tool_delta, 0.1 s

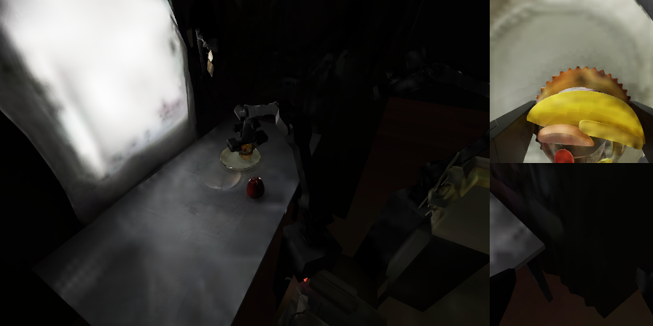R 584 351 913, -24 63 73, 95 0 32, 86. L 3 586 837, -12 96 25, 88 -1 47, 64. Camera 645, 0 62 79, 100 0 0

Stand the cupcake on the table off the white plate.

R500500500500500500501 L492509457500501500500
